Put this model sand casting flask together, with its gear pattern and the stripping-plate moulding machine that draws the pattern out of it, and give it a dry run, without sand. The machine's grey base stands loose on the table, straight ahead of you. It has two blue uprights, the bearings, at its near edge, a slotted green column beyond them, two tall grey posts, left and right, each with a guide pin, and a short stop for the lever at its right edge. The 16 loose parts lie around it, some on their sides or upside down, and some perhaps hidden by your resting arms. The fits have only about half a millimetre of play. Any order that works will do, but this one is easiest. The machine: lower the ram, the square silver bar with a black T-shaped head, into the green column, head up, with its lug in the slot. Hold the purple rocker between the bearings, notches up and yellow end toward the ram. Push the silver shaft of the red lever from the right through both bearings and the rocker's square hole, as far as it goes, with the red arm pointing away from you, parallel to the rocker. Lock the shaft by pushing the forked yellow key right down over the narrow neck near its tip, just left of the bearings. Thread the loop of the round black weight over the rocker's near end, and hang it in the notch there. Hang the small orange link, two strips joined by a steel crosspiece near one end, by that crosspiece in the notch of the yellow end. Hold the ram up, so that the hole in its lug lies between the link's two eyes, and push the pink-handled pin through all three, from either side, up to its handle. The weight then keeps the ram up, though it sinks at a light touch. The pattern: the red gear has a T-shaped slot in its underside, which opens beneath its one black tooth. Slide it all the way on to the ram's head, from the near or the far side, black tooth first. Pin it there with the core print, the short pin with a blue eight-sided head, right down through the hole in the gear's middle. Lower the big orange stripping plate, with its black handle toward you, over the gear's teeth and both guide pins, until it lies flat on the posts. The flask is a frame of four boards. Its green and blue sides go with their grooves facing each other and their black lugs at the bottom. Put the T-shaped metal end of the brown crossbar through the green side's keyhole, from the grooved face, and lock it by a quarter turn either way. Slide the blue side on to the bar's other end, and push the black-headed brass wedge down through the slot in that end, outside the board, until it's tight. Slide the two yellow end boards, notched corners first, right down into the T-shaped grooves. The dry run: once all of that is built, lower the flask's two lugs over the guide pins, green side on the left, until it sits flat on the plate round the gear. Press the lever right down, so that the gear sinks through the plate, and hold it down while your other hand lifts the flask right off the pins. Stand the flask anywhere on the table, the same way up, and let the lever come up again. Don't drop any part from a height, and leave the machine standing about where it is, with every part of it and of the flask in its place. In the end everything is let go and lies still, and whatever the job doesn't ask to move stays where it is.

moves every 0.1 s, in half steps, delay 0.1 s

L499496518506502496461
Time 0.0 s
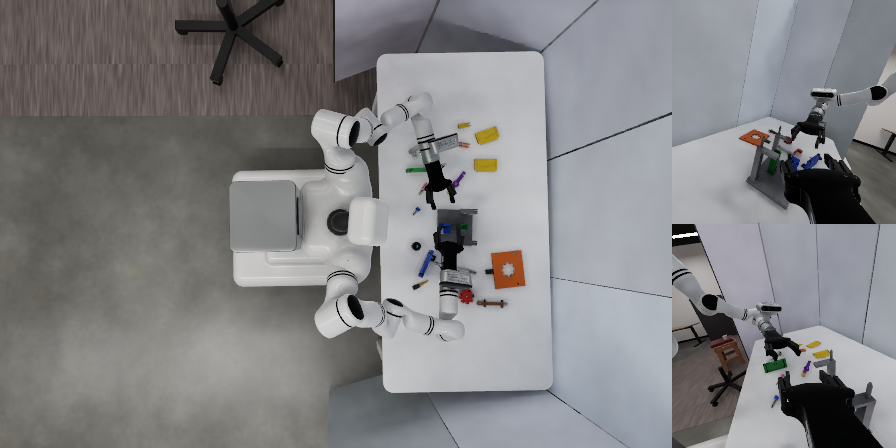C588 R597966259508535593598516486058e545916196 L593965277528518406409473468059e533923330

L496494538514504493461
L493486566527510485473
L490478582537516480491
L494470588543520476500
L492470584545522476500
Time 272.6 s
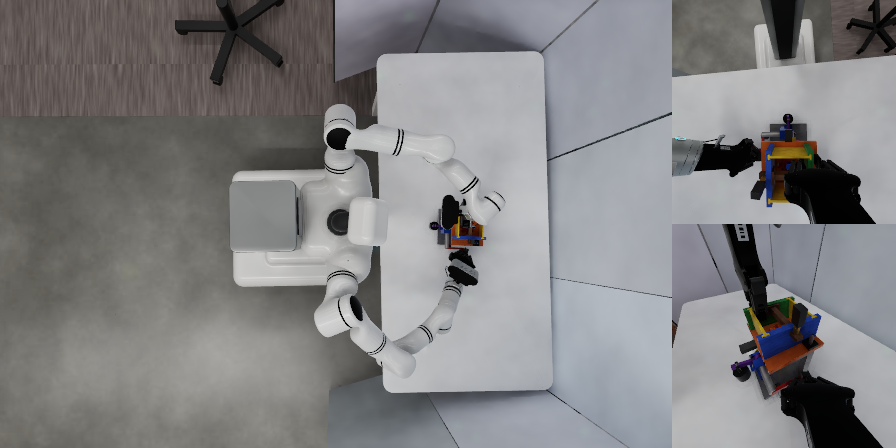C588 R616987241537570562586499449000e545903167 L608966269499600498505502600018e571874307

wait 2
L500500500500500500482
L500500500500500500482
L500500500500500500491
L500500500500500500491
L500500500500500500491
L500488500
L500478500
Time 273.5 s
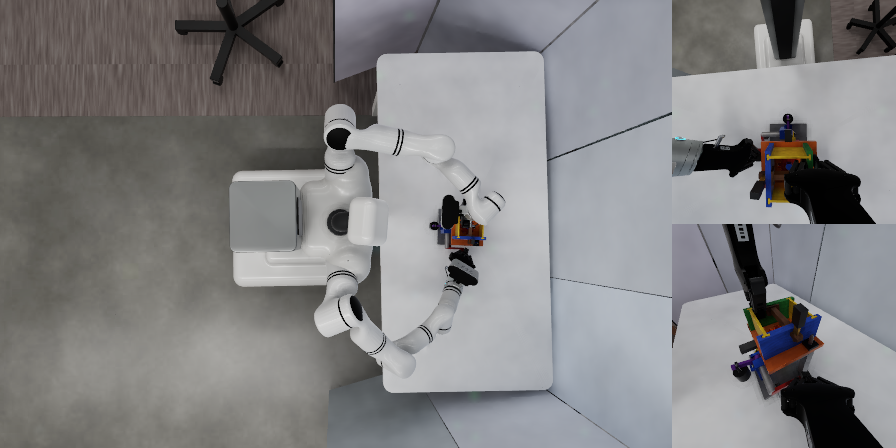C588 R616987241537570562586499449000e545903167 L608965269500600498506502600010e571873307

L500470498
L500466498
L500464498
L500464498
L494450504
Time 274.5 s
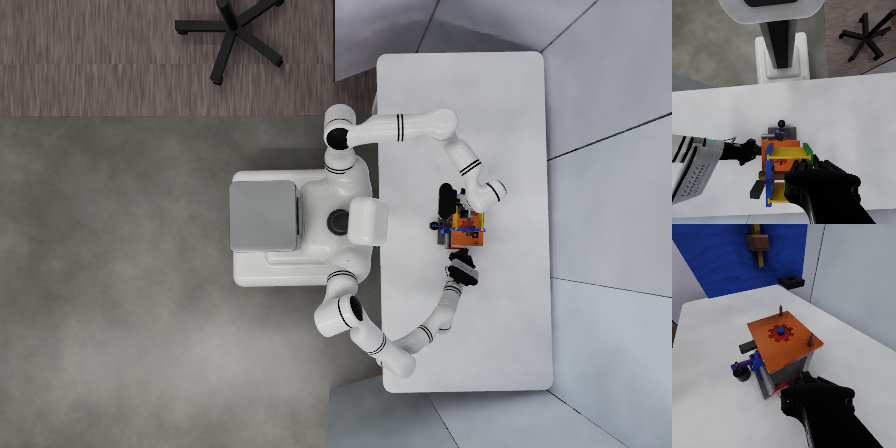C588 R616987241537570562586499449000e545903167 L598941280500600498505502600010e571863325

L432544591502494500491e475542609
L440570579e470558593
L445594570
L451604562500494502491
L458610550500494502491
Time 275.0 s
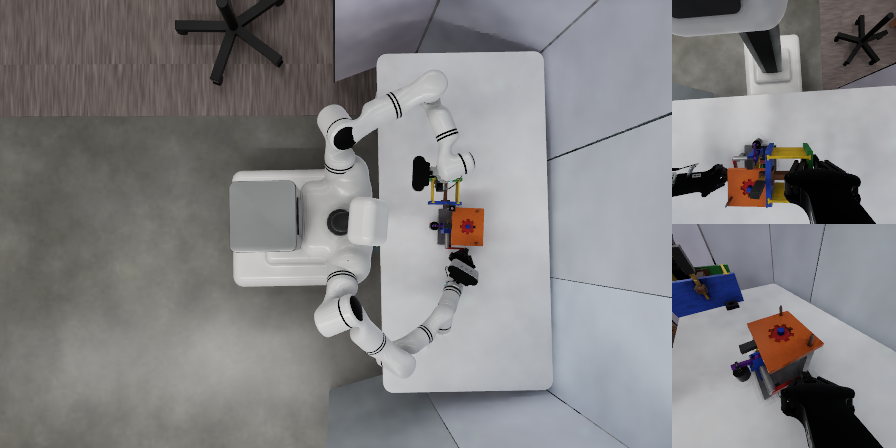C588 R616987241537570562586499449000e545903167 L584956298500600500503500600010e565871347

L460614542
L467612531
L471610523e459578514
L483586511e468566503
L486564501498496502491
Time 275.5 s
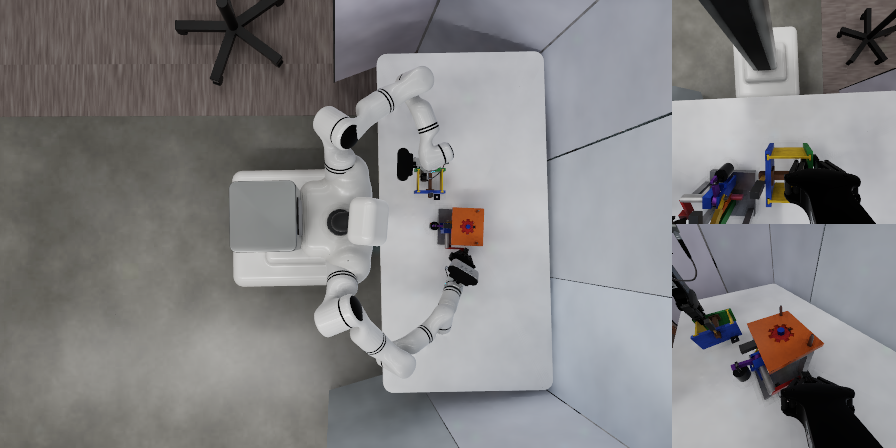C588 R616987241537570562586499449000e545903167 L577984308500600500501500600010e557887354

L496544496
L496538496
L496520496
L496506496
hold
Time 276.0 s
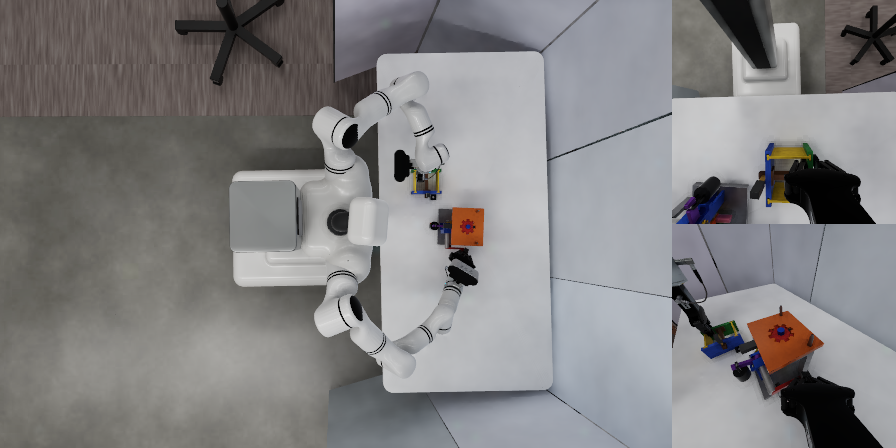C588 R616987241537570562586499449000e545903167 L576993308500600500500500600010e554894353

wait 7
L498506500
L498510500
L498512500
L498510500
L498506502
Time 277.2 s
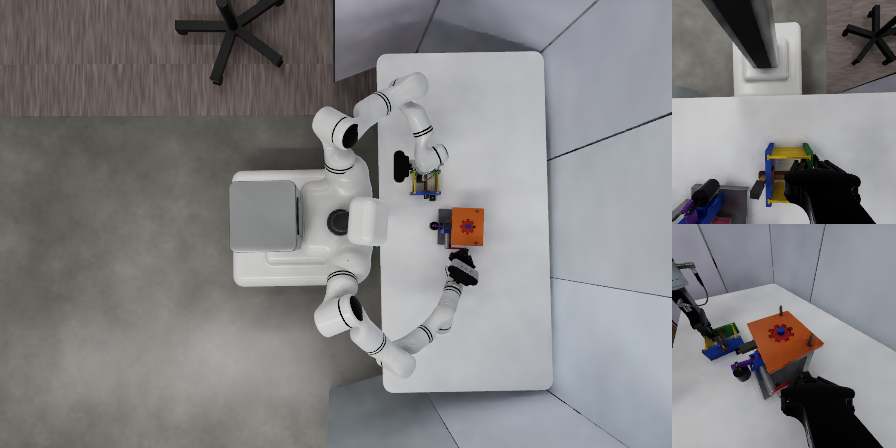C588 R616987241537570562586499449000e545903167 L576995307500600499499501600010e554895353

hold
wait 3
L500500502500500500514
L500500502500500500509
L500500502500500500506
hold
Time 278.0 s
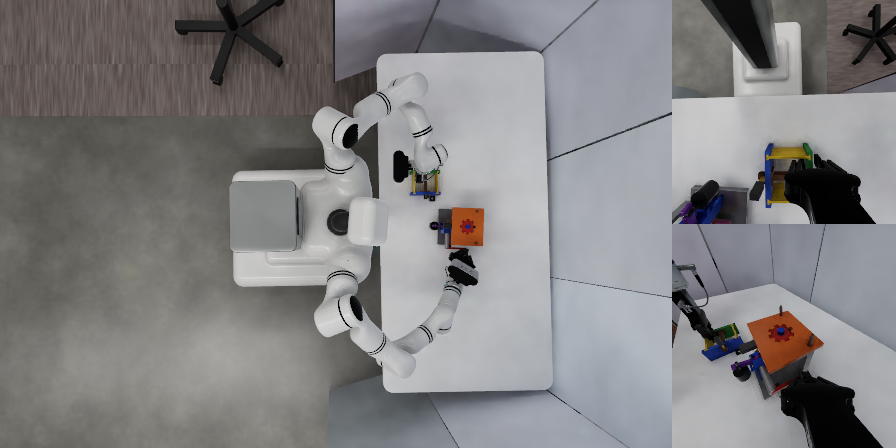C588 R616987241537570562586499449000e545903167 L576995307500600499500501600018e553895353

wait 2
R500492500 L500492500
R500484500 L500482500
R504478498 L500476500
R512472499 L502474500
R516470499 L504474500
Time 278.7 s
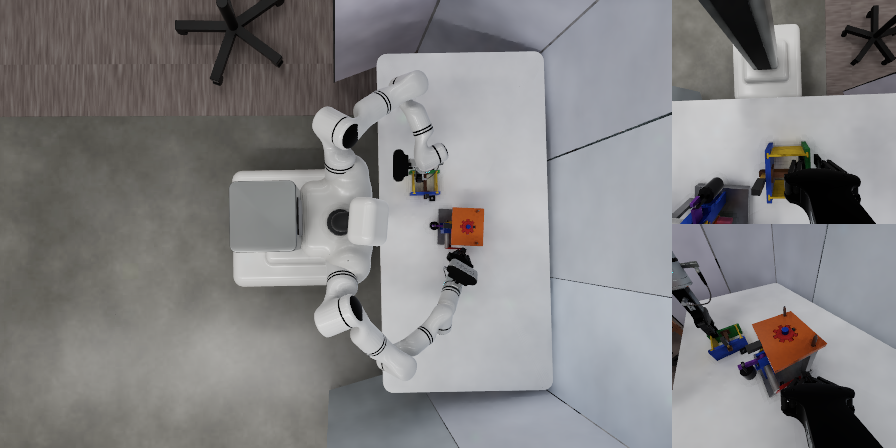C588 R613985241535571562587501450000e546900165 L575992308500600499500501600018e554893354

R516468499 L504472500
R516466497 L504456498
R516466497 L504440498
R509454480 L506446500
R498444464 L504460502
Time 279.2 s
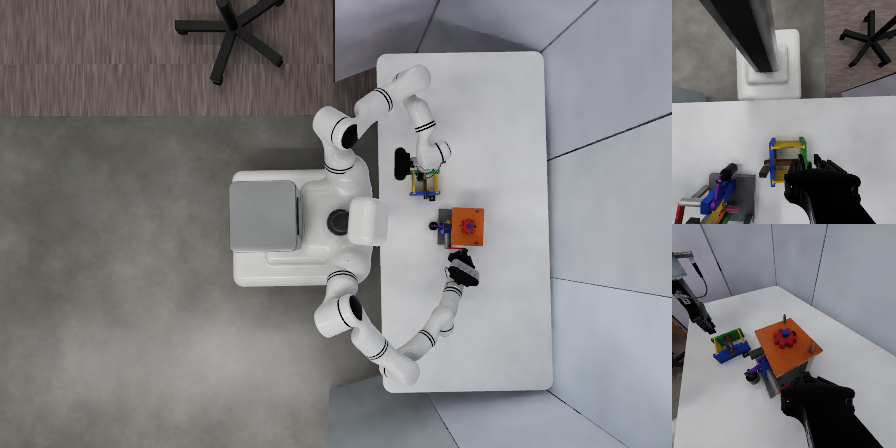C588 R613978241534570562587501451000e545895160 L576981307500600499500501600018e555888356

R489442437 L502480500
R481444423 L504492498
R489470437
R496494458
R505496484
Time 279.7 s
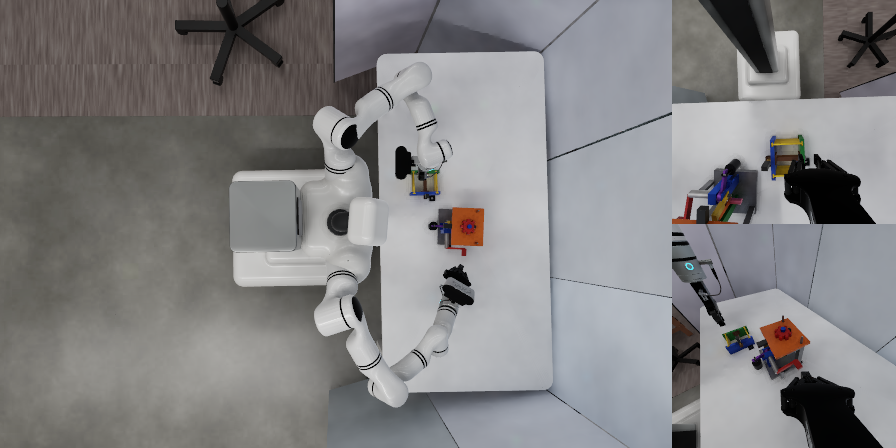C588 R607970228535571562587500451000e538888151 L576979308500600499500501600018e556886356

R512492495
R516488501
R516488501
R516488501
R516488501
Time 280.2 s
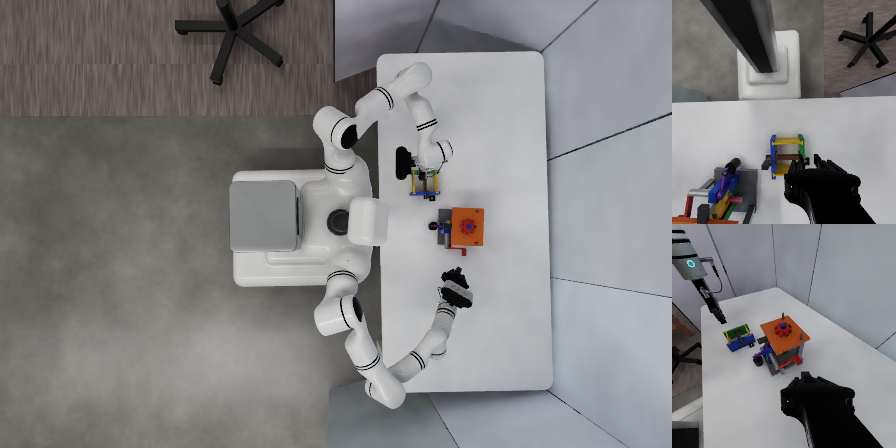C588 R606970226535571561587500450000e537888150 L576978307500600499500501600018e556886356

R510492500
R506496500
R504496500
hold
hold
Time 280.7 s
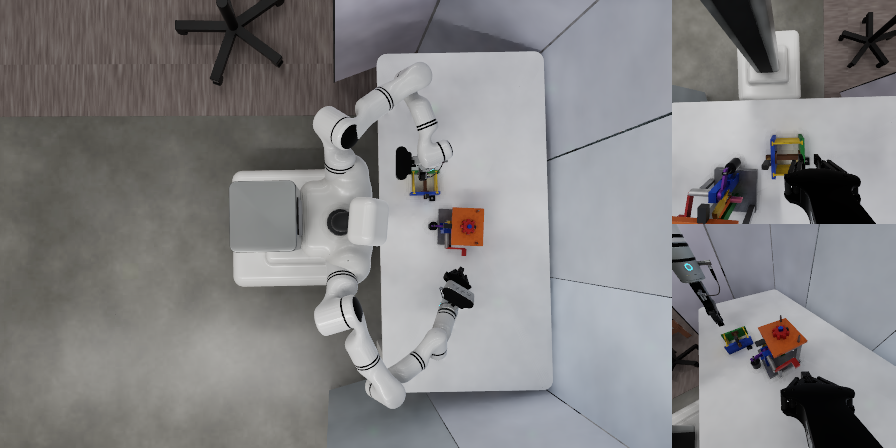C588 R608969226536570561586500449000e537888150 L576978307500600499500501600018e556886356

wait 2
R500500500500500500540
R500500500500500500540
R500500500500500500530
R500500500500500500511
hold
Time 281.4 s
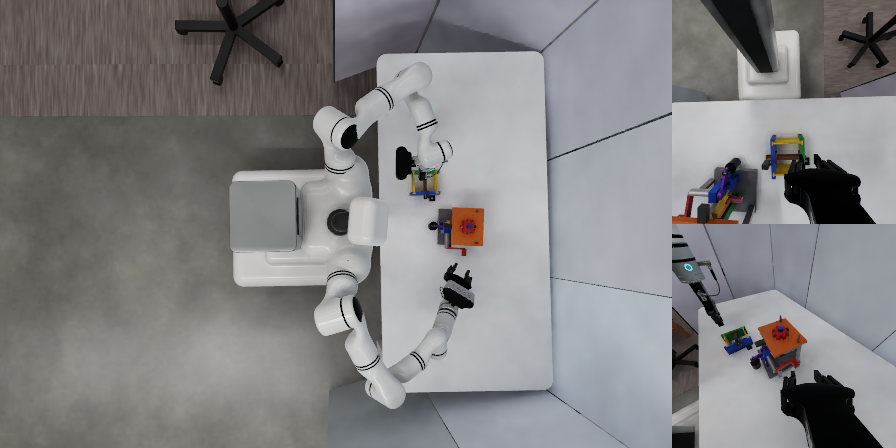C588 R608969226536570561586499449038e537888150 L576978307500600499500501600018e556886356

hold
hold
hold
hold
hold
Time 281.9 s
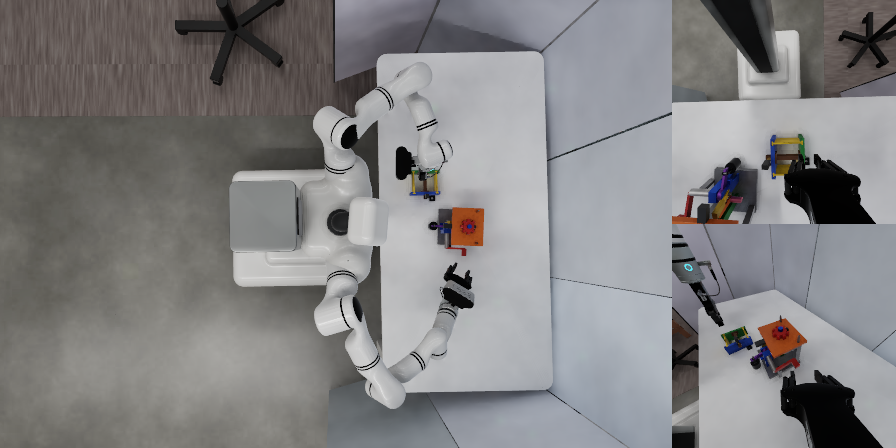C588 R608969226536570561586499449040e537888150 L576978307500600499500501600018e556886356

hold
hold
hold
hold
hold
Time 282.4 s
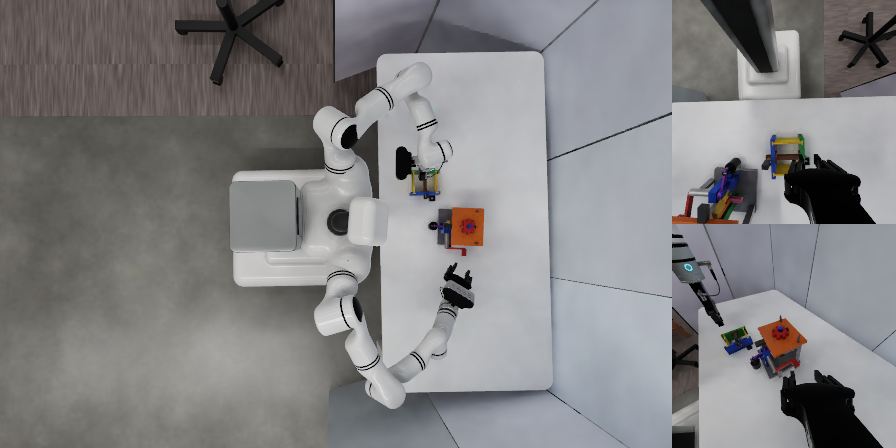C588 R608969226536570561586499449040e537888150 L576978307500600499500501600018e556886356

hold
hold
hold
hold
hold
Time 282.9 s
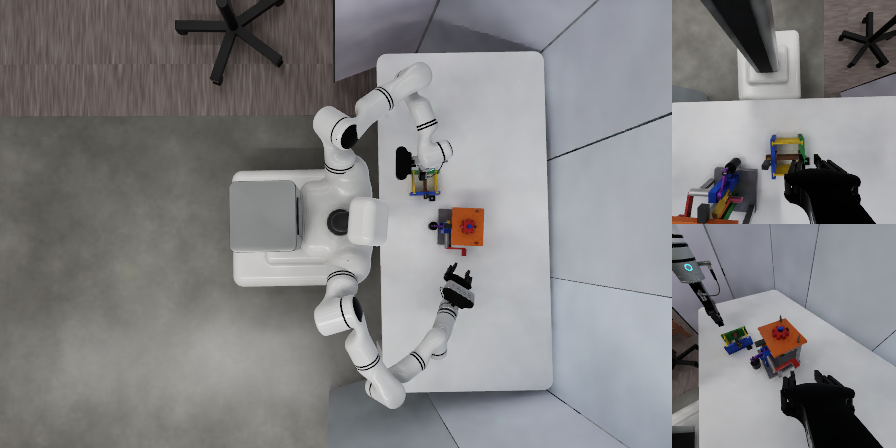C588 R608969226536570561586499449040e537888150 L576978307500600499500501600018e556886356

done
